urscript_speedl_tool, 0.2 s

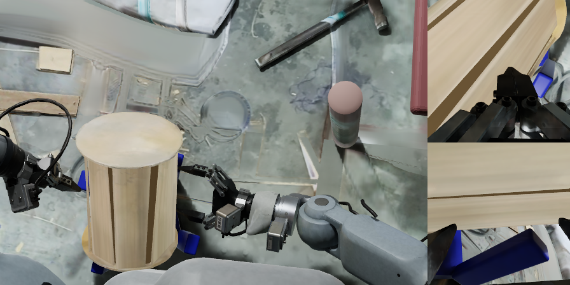R -74 1278 145, -95 19 25, 7 -66 75, 101. L -254 1184 135, 57 79 -22, -82 54 -18, 0. Camera 1441, 0 98 19, 100 0 0

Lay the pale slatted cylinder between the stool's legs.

speedl(in_tool([-0.001, 0.008, 0.007, -0.13, 0.00, -0.11]), a=5) # right
rq_move(5) # right
speedl(in_tool([0.001, -0.001, 0.001, -0.02, 0.01, -0.02]), a=5) # left
rq_move(255) # left
